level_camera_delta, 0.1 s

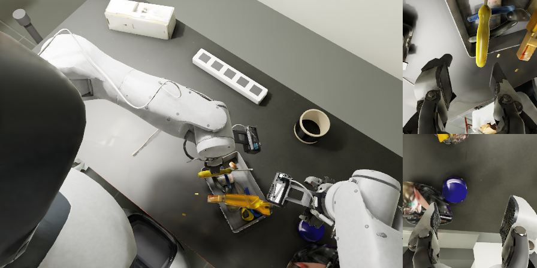R 257 764 115, -8 98 17, 38 -13 92, 77. L 32 842 237, 4 100 1, 15 1 -99, 43. Camera 961, 0 94 35, 100 0 0

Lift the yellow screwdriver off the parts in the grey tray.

R497505497496494498499 L504511491499501502499
